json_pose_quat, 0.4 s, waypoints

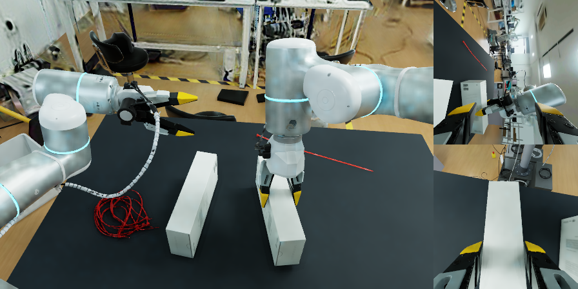R 709 -61 109, -36 -9 -93, -22 97 -1, 73. L 819 176 280, 10 -99 -13, 1 -13 99, 99. Camera 164 22 792, 73 11 -67, 14 -99 0
{"right": {"position": [0.709, -0.061, 0.109], "rotation": [0.185, 0.110, -0.976, 0.025], "gripper": 0.073}, "left": {"position": [0.819, 0.176, 0.280], "rotation": [0.659, 0.751, 0.037, 0.032], "gripper": 0.099}}

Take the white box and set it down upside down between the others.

{"right": {"position": [0.711, -0.062, 0.109], "rotation": [0.184, 0.110, -0.976, 0.025], "gripper": 0.040}, "left": {"position": [0.819, 0.177, 0.280], "gripper": 0.096}}
